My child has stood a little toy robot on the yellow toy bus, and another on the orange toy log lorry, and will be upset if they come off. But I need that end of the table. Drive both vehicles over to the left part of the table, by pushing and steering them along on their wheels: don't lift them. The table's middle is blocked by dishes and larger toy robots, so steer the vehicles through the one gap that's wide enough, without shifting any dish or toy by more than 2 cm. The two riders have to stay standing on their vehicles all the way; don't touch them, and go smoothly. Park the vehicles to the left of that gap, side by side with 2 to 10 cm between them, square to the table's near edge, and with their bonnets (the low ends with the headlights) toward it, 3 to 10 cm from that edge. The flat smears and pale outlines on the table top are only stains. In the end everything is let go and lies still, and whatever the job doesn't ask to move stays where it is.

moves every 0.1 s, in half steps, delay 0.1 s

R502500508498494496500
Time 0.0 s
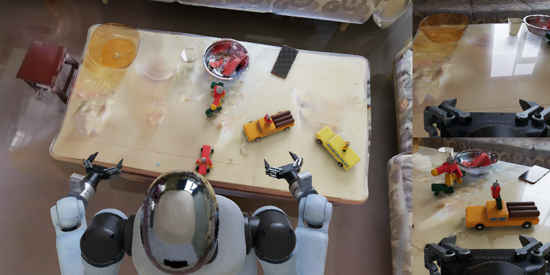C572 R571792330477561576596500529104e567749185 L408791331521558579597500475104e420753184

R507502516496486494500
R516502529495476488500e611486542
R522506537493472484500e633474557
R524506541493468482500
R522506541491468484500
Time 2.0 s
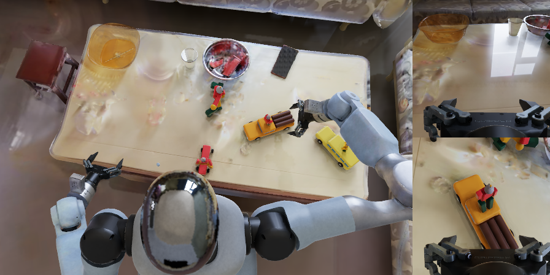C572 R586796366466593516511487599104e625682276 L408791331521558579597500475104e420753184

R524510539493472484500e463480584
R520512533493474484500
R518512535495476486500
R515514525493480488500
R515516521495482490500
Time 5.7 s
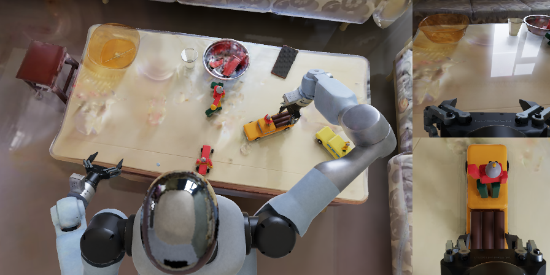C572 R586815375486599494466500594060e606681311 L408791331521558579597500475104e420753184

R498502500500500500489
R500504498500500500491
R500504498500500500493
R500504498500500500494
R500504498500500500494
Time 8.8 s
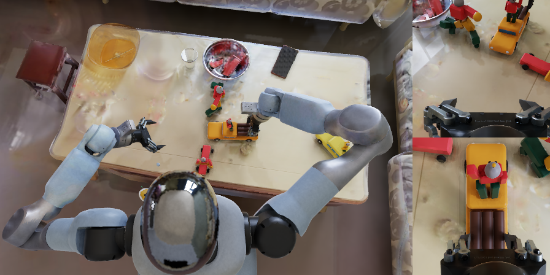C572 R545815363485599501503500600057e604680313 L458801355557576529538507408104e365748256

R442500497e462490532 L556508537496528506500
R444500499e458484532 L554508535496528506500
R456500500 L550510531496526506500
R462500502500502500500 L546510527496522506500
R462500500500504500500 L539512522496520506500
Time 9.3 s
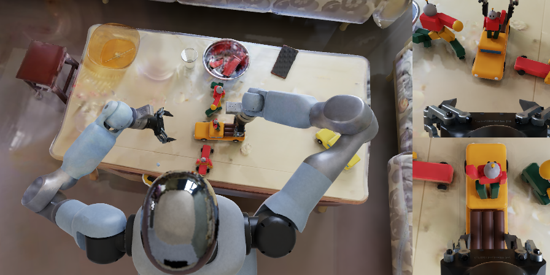C572 R531815363485599500505501600057e595679320 L471804362558581511513505401104e373751281

R464500500500504500500e461482522 L535510520498518506500
R466500498500504500500e455474523 L529512518498516504500
R476500499500504498500 L529512514498516504500
R480500501500506498500 L523514513496514504500e519484545
R478500499e467482514 L523512509498512502500e514480541
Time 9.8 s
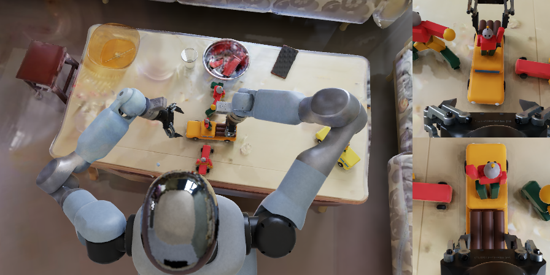C572 R523815363485599501509501600057e588677325 L480807366555583501497502400104e380751294

R486500499e463472512 L508508508500506502500
R494500500500502500500 L510508503498506502500
R496500502500506500500 L512510503498506502500
R494500500e470480508 L512508503500506502500
R490500499e461474510 L508508502500506502500e501482518
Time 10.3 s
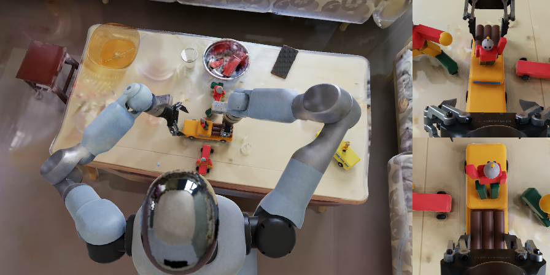C572 R519815363484599501513501599057e583674327 L483809367554584496491501400104e383749301

R496500500502502498500 L508508502e501478520
R496500502 L502510502498504502500
R496500500e470484506 L502510502498506502500
R492500500500502498500e464480508 L508510502498506502500
L506506500
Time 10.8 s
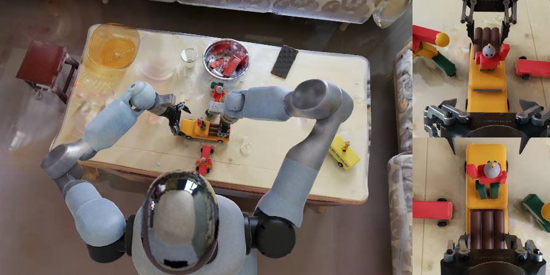C572 R516815362484599502514500599057e576670329 L485811367553585493486500401104e384746304

R504500502 Le496488506
R506500502 Le494488504
R506500502 L496502500
R506500502 L498500500
R506500502
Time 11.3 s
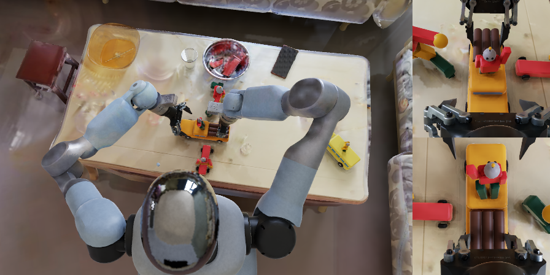C572 R515815362484599502514500599057e574669329 L485812367552585492485500401104e385745306

R506500502
R506500502
R504500502
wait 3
L504510500
L508520500
L514528495
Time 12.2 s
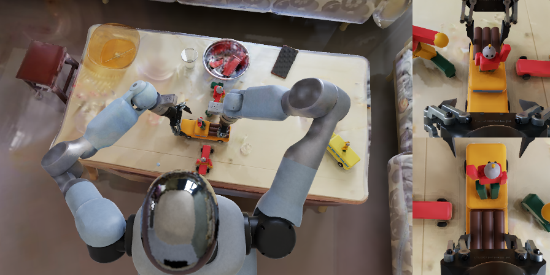C572 R516815362485599502515500599057e574669329 L485812367552585492485500401104e385745306

Re478486503 L516532495500498500500
Re476484503 L516528495500498500495
L514526493498500500495
L510516495
L508514498500500500492
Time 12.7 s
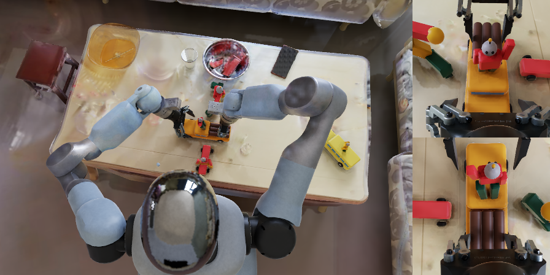C572 R516815362485599502515500599057e571667329 L489818367552585493486500401100e387748306

L508514500500500500493e502498504
L510512495500500500495e502496506
Re490494501 L508510500500500500493
Re488494501 L508508500500500500493
L508508500500500500490
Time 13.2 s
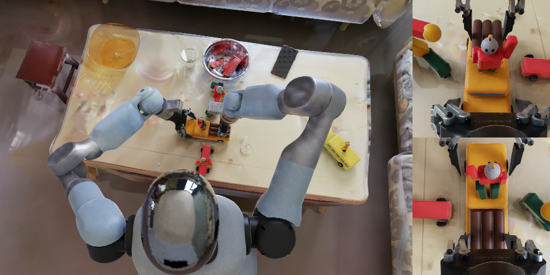C572 R516815362485599502515500599057e570667330 L490821367552585493487500401090e388748306

L506506498500500500493
L504506498500500500491
R498498500 L504506498500500500494
R498496500500500502514 L504504498500502500488
R498496500498500502514 L504504498500502500489
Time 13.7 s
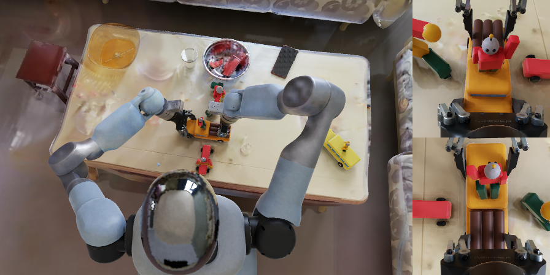C572 R516815362485599502515500599059e570666330 L491822367552585493487501401077e388748306

R496496500500500502511 L502504498498500500492
R494496502 L500504498498500500493
R494496500 L500504498500500500494
R494496500 L498504498500500502494
R494496500 L498504496500500502504
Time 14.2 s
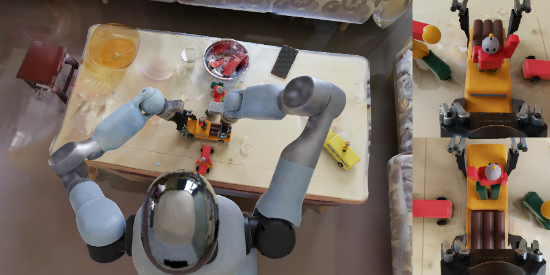C572 R517815362485599502515500599071e570666329 L491822367553585493486501401075e389749306

R496498500 L498504498
R496498500 L498504498
L498504498
L498504498
L498504498
L498504498
R502490500 L494504500500500500506
R504482500 L490504501
R516470499500506500500 L478504503
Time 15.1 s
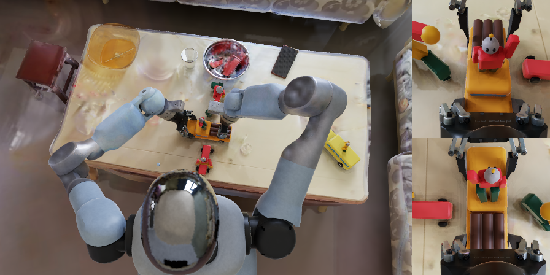C572 R516814362484599502515500599071e572665328 L491822367552585493486501401075e388748306

R530462494502510502500 L468504504498502500500
R548462491502514504508 L454504509
R557468489502518504508 L445504513500502502500
R561472489502518504510 L435504516
R561474487502514504506e545472453 L433504516500502502500
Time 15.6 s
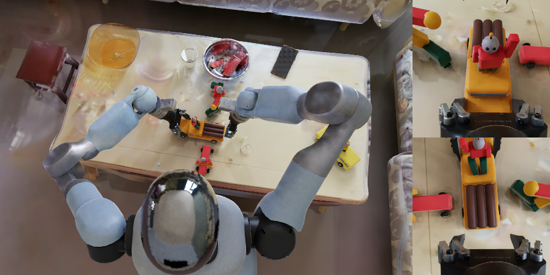C572 R525805361481598506526499597079e582659320 L482822368553585492483501401075e385746305

R563478488502512504507e543476451 L431504516498502502500
R565478488502512504500 L431504516498502502500
R565480486502514504506 L431504518500506500500
R565482486502512502500 L431504520500508500500
R565482486502510502505 L431504526500510502500
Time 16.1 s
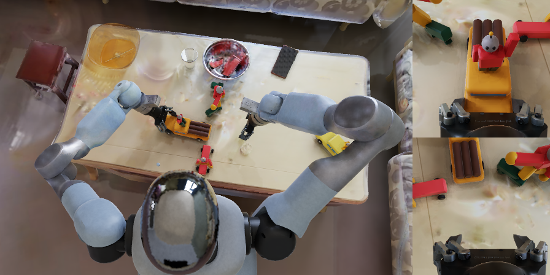C572 R541798359478597511537498593088e594654307 L467822371552584488477501403075e381742304

R563482488502512504500 L431504528500514502500
R565482486502512504505 L436504530500518502500e512470535
R565482486502510502500 L442504533500522502500e521466545
R565482486500510502505 L440504535500522504500
R563482488500510502500e539504438 L442504537498518502500
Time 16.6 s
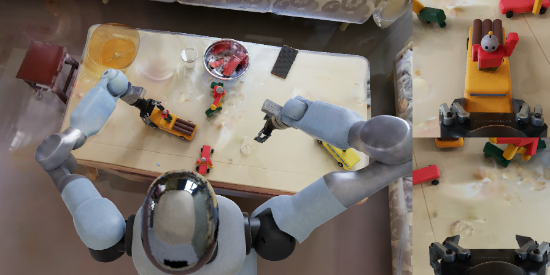C572 R556793355476596515545498589095e604652292 L452822378549585480460501408075e383737310

R568480490502510502500e538506434 L442504537498512502500
R568480490502512502500 L442504537500506502500e528472536
R568480490502510502500 L440504533e520470531
R566480490502510502500 L434504532
R568478490502510502500 L435504528498490502500
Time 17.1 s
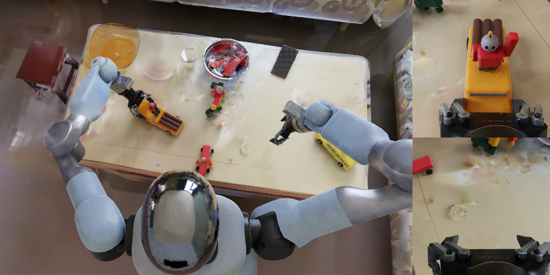C572 R572788352475595518552498585097e611652278 L438822386547585475452501412075e390732319

R567478488502510502500e515498445 L437504526498484500500
R569480488502510502500e513500447 L435504520500480500500
R567482488502510502500 L435504516500478502500
R570482490502510502500 L434504508500472502500
R571484488502510502500 L434504504500468500500e454484471
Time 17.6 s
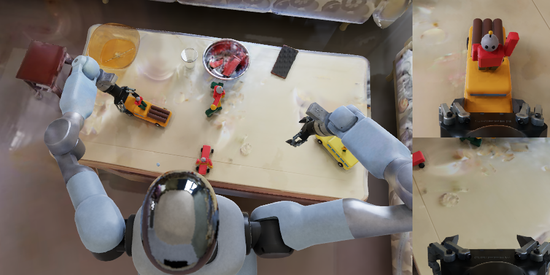C572 R587783349473594521558498581097e614651266 L422822392550585483467501406075e390730319

R573484486502510500500 L438504496498466500500e444482461
R573486484502510500500 L439506491498466502500
R573488486502508500500 L451504485500466500500
R573490484500508500500 L457504480500466500500
R573494484500510502500 L467504476498468500500
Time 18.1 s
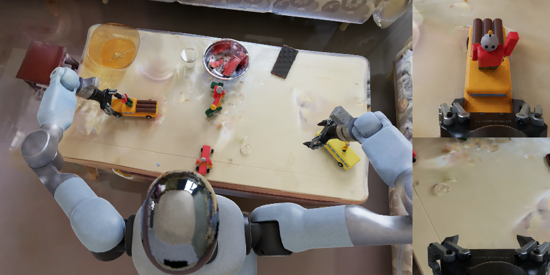C572 R603779345473593525564498577097e613649259 L407822392552585501500501400075e376727307

R575496484502510502500e507510480 L471504476498468500500
R575500484502510500500 L474504471500466498500
R573502484502510500500 L474504469500466498500
R571506482500508502500 L480504467498468500500
R571510480500508502500 L484504467498466500500
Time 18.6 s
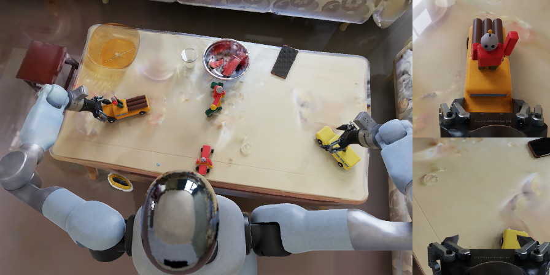C572 R620779341473592528569499572097e615651256 L397822388550585518532501405075e363724290

R573512482502510500500 L488504465498466500500
R571516482502510500500 L488506463498468500500
R567518482500508502500 L494506462500468498500
R565520482500508502500 L494506462500466498500
R561520485500508500500 L496506460498466500500
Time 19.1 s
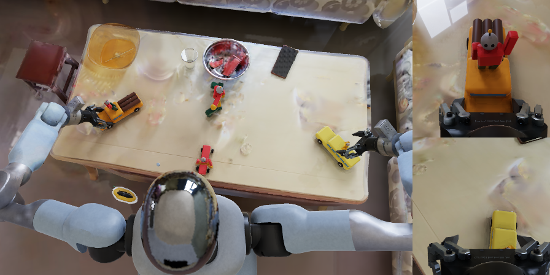C572 R635782337472591531573499568097e618656255 L392822381542585533561501421075e356719274

R555522483500508500500 L498506458496468500500
R547522487500506500500 L502506458498468500500
R543522488500506500500 L502506458498466500500
R537520490 L507506456496466498500
R533522488498504500500 L510506457498468498500
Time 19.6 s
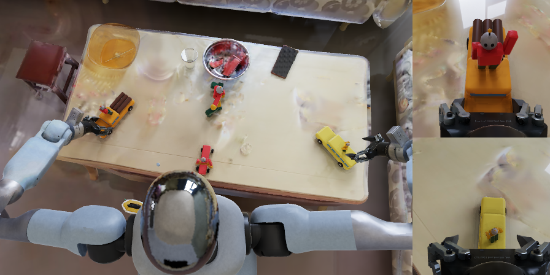C572 R646787335473590533576499565097e621662255 L389822374528585545584501445075e352712263

R529522490498504500500 L512506459498470500500
R526520493500504500500 L514506463498472498500
R518510495 L513506473496486498500
R514512493 L511506477496488498500
R512514495500502500500 L509506477498482500500
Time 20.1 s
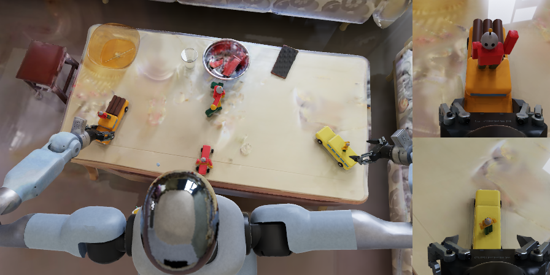C572 R651791334473590534578500563097e624667256 L390822367517585551594501467075e351708257

R510514495 L511506477498488500500
R510512495 L511506479498490498500
R510512497498502500500 L505506482498486498500
R508512498 L509506481498488498500
R506512500 L511506481498490498500
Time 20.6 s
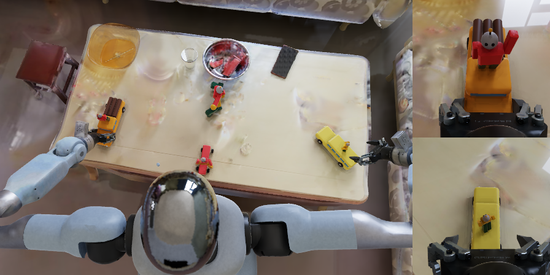C572 R652794334472590534578500562097e625669256 L390822364510584553598501479075e351707256

R504512500500502498500 L509506481498490498500
R504508500 L507506486498494500500
R502504496 L507506490
R504504494 L506508494
R504504494 L506508494
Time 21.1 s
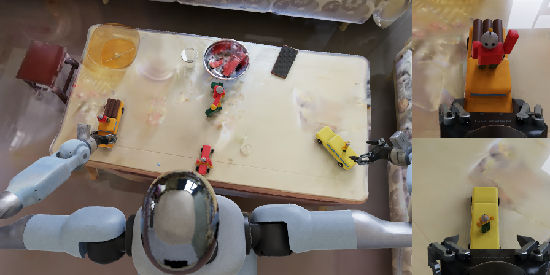C572 R652795335473590535579500562097e625670256 L391822363507584553599501485075e351707256

R504504496 L504508494
R504502496 L504508494
R504502496 L504506494
R502502498 L504506494
L504508494
L504508494
L504506494
R504508494 L504504494
R507518488500502500500 L504502494
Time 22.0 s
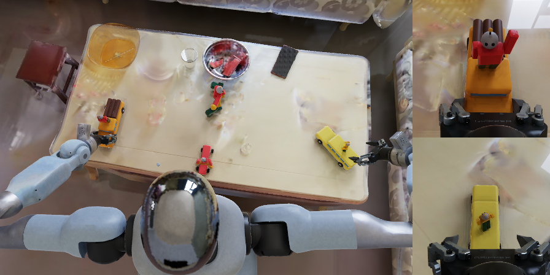C572 R653796334473590535579500561097e625671256 L391822363507584553599501485075e351707256

R511534481 L504502494498500498514
R511542479500502502500 L502502494498500498505
R507542484 L502502496498500500512
R505540490500502500500 L500496500500500500508
R500536500500502500495 L502488500500500498508
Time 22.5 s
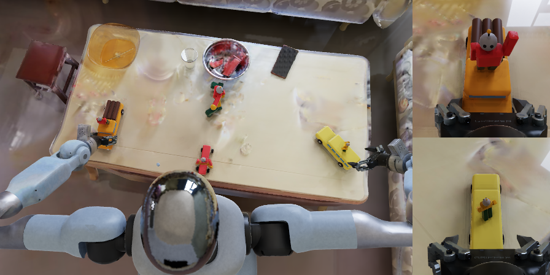C572 R655804331473590535580500560097e627676256 L391823362508585552599501484086e351707256

R498534502500502500495 L502480496
R496526508500500500490 L498466492
R495524510500500500492 L499456486
R495518512500500500489 L499450486502500500507
R496514508500500500493 L501452486502500500507
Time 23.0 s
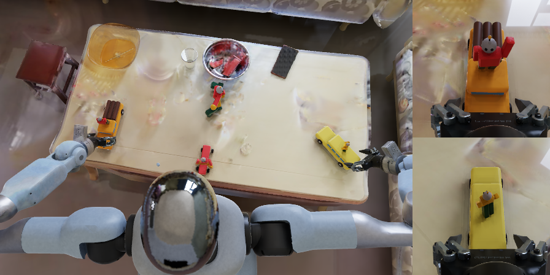C572 R654812331474590535581501559086e628682256 L390817358508585551599500485092e351702252

R498508508 L504464492502500500505
R498508504502500500493 L504470494500502500506
R498506504502500500494 L502472494500502500505
R498506502500500500495 L498472496
R498506502 L502480496
